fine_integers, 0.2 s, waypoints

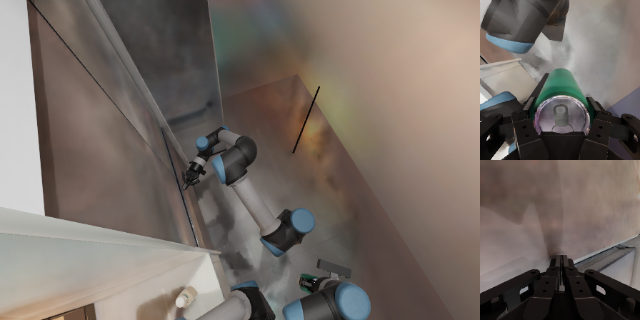R 657 -197 215, 2 100 1, -100 2 0, 1. L -73 -12 651, 0 0 -100, -99 -12 0, 59. Camera 200 10 1546, 16 -35 -92, -91 -42 0
65701,-19659,21478,-11889,12180,12010,124,-7322,-1161,65134,23549,-20792,96,5883

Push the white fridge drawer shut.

65991,-19447,21479,-11897,12202,11986,2,-7336,-1166,65152,23534,-20796,105,1879
